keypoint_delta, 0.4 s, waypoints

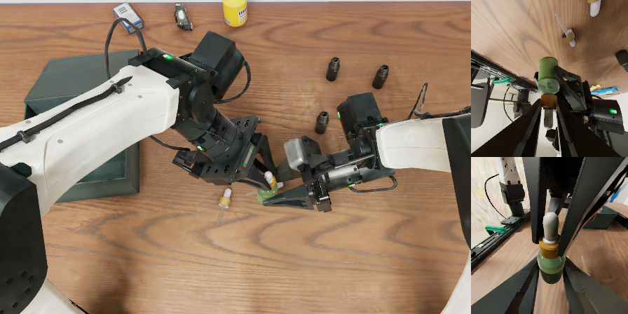R 21 614 239, -96 24 -17, -18 2 98, 32. L 16 569 241, 60 76 -24, 37 1 93, 22. Camera 711, -5 90 44, 100 5 0

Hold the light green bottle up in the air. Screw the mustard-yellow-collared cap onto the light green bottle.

R500500500498502514503501487 L500500500496500491504500509
